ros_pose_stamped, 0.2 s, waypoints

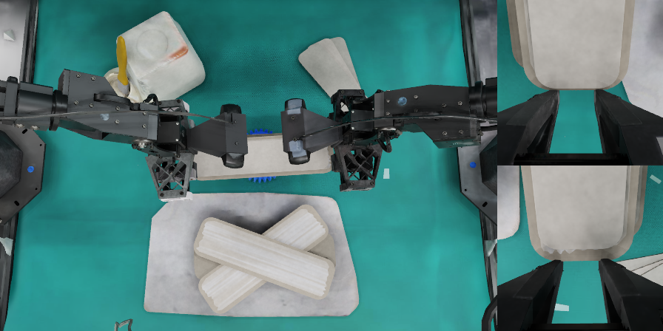R 18 -146 88, 0 10 -99, 100 6 0, 25. L 2 110 86, 0 -11 -99, -100 -6 1, 24. Camera -153 3 811, 20 0 -98, 1 -100 0
right_pose: {position: {x: 0.0181, y: -0.1457, z: 0.0882}, orientation: {x: -0.685, y: -0.727, z: -0.036, w: 0.036}}
right_gripper: {position: 0.0254}
left_pose: {position: {x: 0.0020, y: 0.1102, z: 0.0862}, orientation: {x: 0.728, y: -0.683, z: 0.038, w: 0.043}}
left_gripper: {position: 0.0243}

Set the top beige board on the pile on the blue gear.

right_pose: {position: {x: 0.0317, y: -0.1368, z: 0.0766}, orientation: {x: -0.687, y: -0.722, z: -0.052, w: 0.056}}
right_gripper: {position: 0.0250}
left_pose: {position: {x: 0.0190, y: 0.1038, z: 0.0698}, orientation: {x: 0.728, y: -0.682, z: 0.050, w: 0.054}}
left_gripper: {position: 0.0239}
